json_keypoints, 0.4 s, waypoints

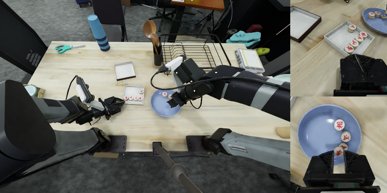R 207 -94 51, 15 14 -98, 62 -79 -2, 24. L 206 180 31, 52 -77 -37, -79 -60 13, 0. Camera 21 65 525, 40 -1 -92, 0 -100 2
{"right": {"points": [189.1, -111.0, 168.1, 193.6, -76.7, 51.1, 220.5, -111.1, 50.3]}, "left": {"points": [143.9, 272.8, 75.2, 198.4, 174.3, 32.3, 214.2, 186.2, 29.7]}}

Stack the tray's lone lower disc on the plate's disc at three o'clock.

{"right": {"points": [188.2, -118.2, 166.2, 200.3, -86.9, 49.5, 221.7, -116.9, 49.5]}, "left": {"points": [141.9, 272.8, 73.2, 195.7, 175.1, 27.6, 211.5, 187.2, 24.9]}}
